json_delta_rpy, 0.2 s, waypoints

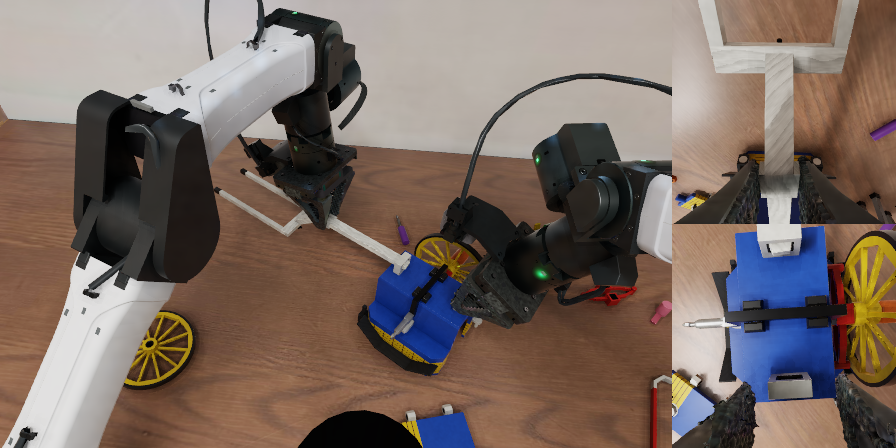R 307 -146 131, 26 37 -89, 82 -57 0, 45. L 425 46 125, -7 -17 -98, 86 -51 2, 19. Camera -25 2 567, 70 4 -71, 9 -100 3

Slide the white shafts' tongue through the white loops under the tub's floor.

{"right": {"position": {"x": -1.2, "y": 3.9, "z": -8.5}, "rotation": {"roll": -0.1, "pitch": 0.5, "yaw": 0.5}, "grip": 0.49}, "left": {"position": {"x": 0.0, "y": 0.1, "z": 0.0}, "grip": 0.05}}
